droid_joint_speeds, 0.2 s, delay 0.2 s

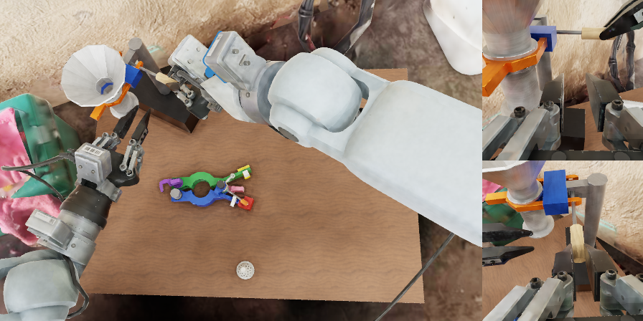R joints -15 33 -48 110 54 -22 -9, 443 -14 330, 36 70 -61, 88 -47 -2, 12. L joints 46 -44 56 -109 -29 -19 -56, 403 41 305, 93 -33 -17, -34 -94 0, 20. Camera 147 -199 967, 26 11 -96, 3 -99 -11

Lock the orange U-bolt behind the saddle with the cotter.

[0.02, 0.08, 0.00, -0.04, 0.01, -0.04, 0.03, 1.00, 0.00, 0.00, 0.00, 0.00, 0.00, 0.00, 0.00, 0.80]
